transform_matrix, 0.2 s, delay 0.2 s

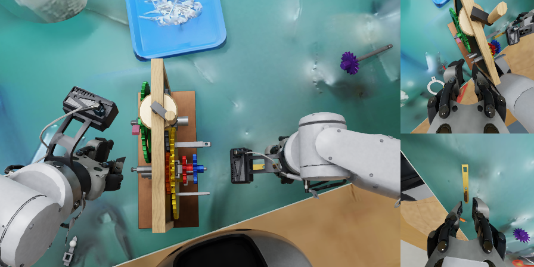R 277 -181 55, 4 13 -99, 96 -26 1, 22. L 349 117 280, 26 -37 -89, -65 -75 12, 15. Camera 233 5 946, 17 -5 -98, -30 -96 0
right matrix: 0.261 0.964 0.045 0.277 0.956 -0.264 0.125 -0.181 0.133 0.010 -0.991 0.055; gripper: 0.022
left matrix: 0.718 -0.646 0.258 0.349 -0.545 -0.753 -0.368 0.117 0.433 0.123 -0.893 0.280; gripper: 0.015

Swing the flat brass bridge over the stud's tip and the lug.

right matrix: 0.253 0.967 0.036 0.274 0.959 -0.256 0.125 -0.178 0.130 0.003 -0.992 0.049
left matrix: 0.794 -0.519 0.316 0.365 -0.405 -0.840 -0.361 0.167 0.453 0.159 -0.877 0.269
